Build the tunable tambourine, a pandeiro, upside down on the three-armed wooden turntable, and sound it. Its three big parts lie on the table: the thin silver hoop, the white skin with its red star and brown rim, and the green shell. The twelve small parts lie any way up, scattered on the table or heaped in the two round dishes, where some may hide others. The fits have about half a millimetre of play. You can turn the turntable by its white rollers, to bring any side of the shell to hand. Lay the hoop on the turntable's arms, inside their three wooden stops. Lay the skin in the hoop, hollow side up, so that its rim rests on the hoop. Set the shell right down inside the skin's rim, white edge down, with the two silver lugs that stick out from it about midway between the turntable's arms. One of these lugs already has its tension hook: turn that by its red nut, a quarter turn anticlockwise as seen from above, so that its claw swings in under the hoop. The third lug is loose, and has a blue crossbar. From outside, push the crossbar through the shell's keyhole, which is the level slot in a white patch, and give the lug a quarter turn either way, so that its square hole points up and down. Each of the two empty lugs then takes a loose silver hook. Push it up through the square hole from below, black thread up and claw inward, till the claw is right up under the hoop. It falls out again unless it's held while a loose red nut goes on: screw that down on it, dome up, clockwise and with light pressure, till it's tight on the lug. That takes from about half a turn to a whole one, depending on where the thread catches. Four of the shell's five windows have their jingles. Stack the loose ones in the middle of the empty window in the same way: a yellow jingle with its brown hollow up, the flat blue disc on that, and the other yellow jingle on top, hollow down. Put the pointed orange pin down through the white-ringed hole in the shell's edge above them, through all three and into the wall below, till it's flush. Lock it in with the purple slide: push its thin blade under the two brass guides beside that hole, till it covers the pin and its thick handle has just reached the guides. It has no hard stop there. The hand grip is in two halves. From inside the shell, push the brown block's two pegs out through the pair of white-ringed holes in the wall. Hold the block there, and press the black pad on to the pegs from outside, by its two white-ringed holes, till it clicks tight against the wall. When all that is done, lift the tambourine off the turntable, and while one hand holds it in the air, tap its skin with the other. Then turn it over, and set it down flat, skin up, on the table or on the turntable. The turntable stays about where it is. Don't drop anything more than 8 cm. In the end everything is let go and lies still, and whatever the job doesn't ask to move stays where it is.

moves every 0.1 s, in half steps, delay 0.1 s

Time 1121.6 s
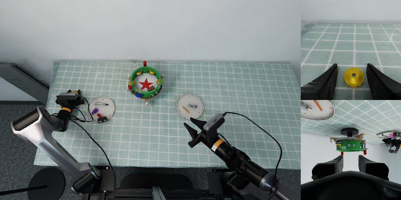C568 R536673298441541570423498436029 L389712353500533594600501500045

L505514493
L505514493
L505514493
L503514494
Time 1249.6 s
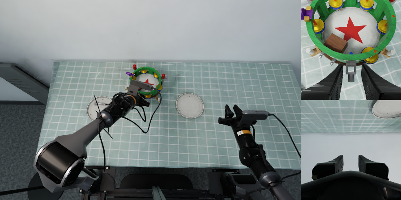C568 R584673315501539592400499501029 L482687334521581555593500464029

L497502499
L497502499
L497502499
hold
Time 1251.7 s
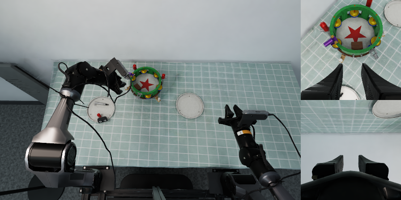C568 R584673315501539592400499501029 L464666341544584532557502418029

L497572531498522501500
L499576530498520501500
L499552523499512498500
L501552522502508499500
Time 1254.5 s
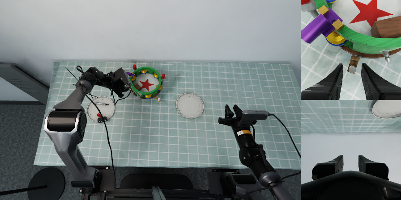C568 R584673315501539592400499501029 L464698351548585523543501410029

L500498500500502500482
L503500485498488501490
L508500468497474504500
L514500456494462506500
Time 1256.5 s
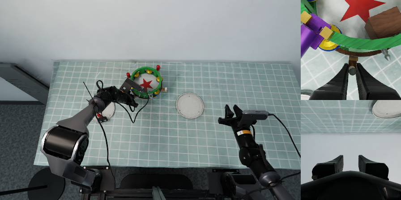C568 R584673315501539592400499501029 L472699336528590534579499439012

L498492501
L498494501
hold
hold
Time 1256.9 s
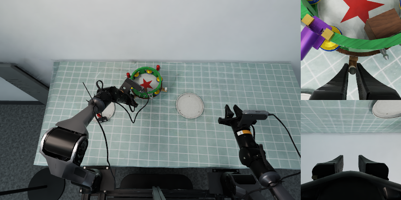C568 R584673315501539592400499501029 L472698336527590535579500439012

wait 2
L498476501500500500506
L498452501499500503506
L486442492492512507517
L475444484486524512514
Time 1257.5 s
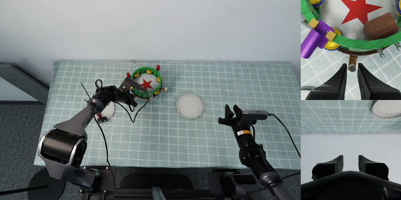C568 R584673315501539592400499501029 L471695335527590534579500438020

L457460467481534515507
L438474454477536517500
L447486463484528513500
L446494461486526512500
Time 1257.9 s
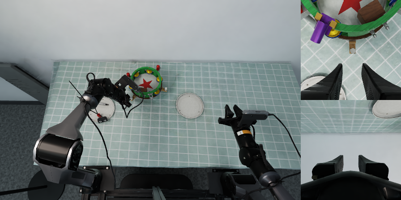C568 R584673315501539592400499501029 L465689330524595521568498427030

L440500458488526511500
L438504454486528512500
L432514448483528511500
L431522445482528512500
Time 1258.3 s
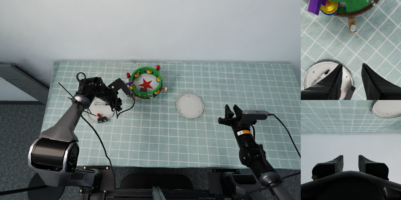C568 R584673315501539592400499501029 L456688324520597512559498419030

L431522446483528511500
L433528446482530512500
L438532450482530512500
L445532455483526511500
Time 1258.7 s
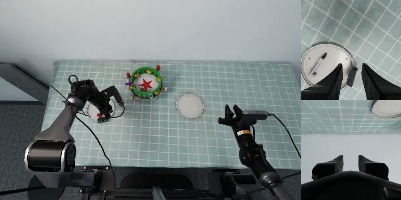C568 R584673315501539592400499501029 L445692317515599502547495412030

L465522469488518507500
L475526475485518506500
L481532478485518506500
L481536478483520507500
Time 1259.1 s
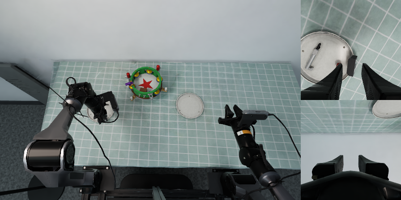C568 R584673315501539592400499501029 L439695312510599496538492408030

L484534479485518506500
L486528483487514505500
L490526487490510503500
L493526492492506502500
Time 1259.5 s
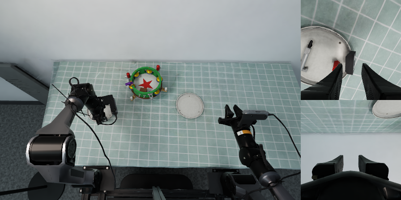C568 R584673315501539592400499501029 L437699310505599490531489406030

L496526493494506501500
L498526497494506501500
L500522496496506500500
L500516496496504500500
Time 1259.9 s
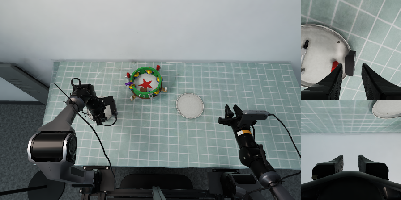C568 R584673315501539592400499501029 L436701310504599488530487405030

L500512496
L500510496
L502510495
L502510495
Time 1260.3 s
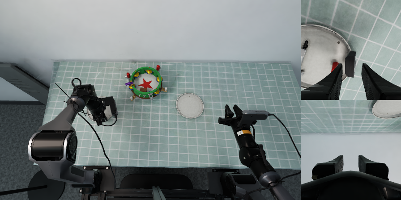C568 R584673315501539592400499501029 L436702310504599488529487405030

L500508496
L501504497
hold
hold
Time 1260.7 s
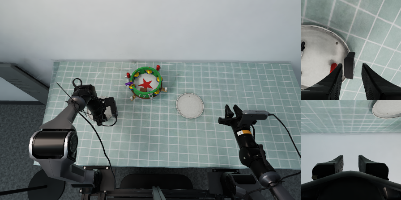C568 R584673315501539592400499501029 L436703309504599486528486405030

hold
L498506501
L497512502
L497512502
L497514502
L497516502
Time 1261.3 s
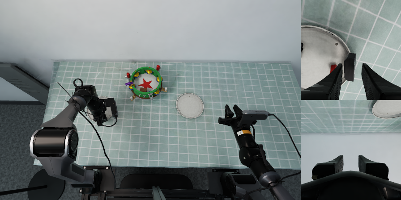C568 R584673315501539592400499501029 L436705309504599486528485405030

L497516502
L498516501
L498514501
L499514498
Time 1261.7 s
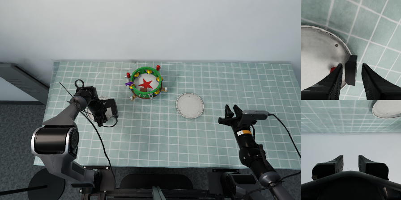C568 R584673315501539592400499501029 L436707309504599486528485405030

L500514500
L500514500
L502516499
L502510499
